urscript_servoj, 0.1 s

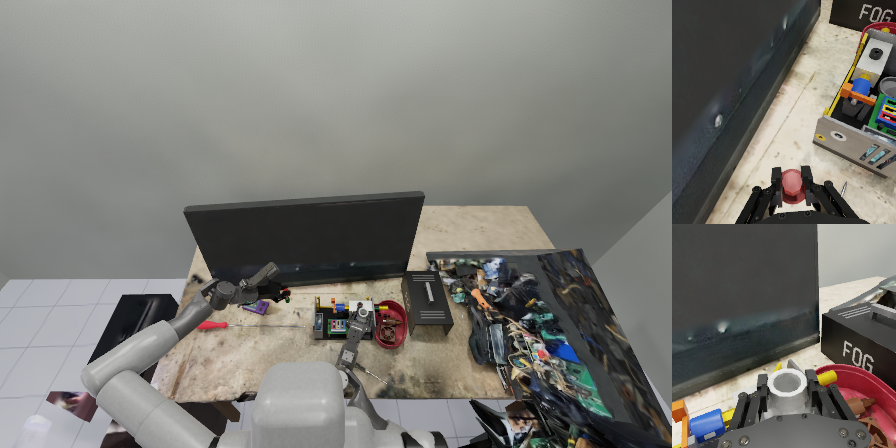R joints -3 14 -46 -119 11 16 -73, 433 -156 156, 93 -38 -2, -38 -93 -1, 36. L joints -109 59 121 -96 -85 17 -24, 525 129 165, 43 -69 -58, -85 -53 0, 19. Camera -82 -40 1149, 70 -2 -72, -2 -100 1
servoj([-0.0503, 0.2474, -0.8080, -2.0728, 0.1929, 0.2818, -1.2734]) # right
rq_move(129) # right
servoj([-1.9041, 1.0267, 2.1132, -1.6828, -1.4803, 0.3053, -0.4196]) # left
rq_move(190) # left

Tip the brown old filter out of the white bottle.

servoj([-0.1065, 0.2226, -0.7798, -1.9911, 0.1517, 0.1962, -1.2272]) # right
rq_move(255) # right
rq_move(255) # left
